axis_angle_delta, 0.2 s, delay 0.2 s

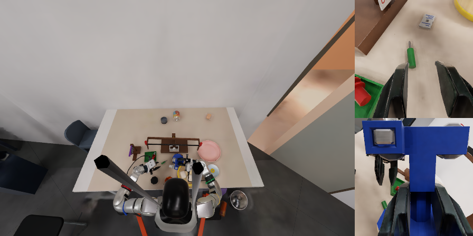R 274 16 169, 10 99 0, 73 -8 67, 20. L 280 150 63, 46 -72 -53, -87 -47 -11, 29. Camera -71 -6 1077, 63 2 -78, 3 -100 0

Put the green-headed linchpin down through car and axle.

right position: 0.0 0.0 0.0; rotation: 0.83 -0.08 0.56 0.1; gripper: 0.0
left position: 0.5 0.7 -1.6; rotation: -0.11 0.79 0.60 5.9; gripper: 3.0
